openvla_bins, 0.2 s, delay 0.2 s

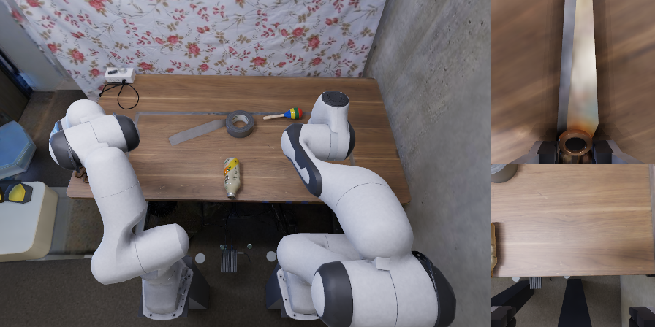R 222 -34 994, -2 47 88, 100 4 0, 78. L -670 -14 1318, -17 73 66, 89 40 -21, 23. Camera 1163, 1 -50 -87

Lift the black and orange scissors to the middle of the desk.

122 123 134 132 121 117 255 129 118 111 128 126 125 37
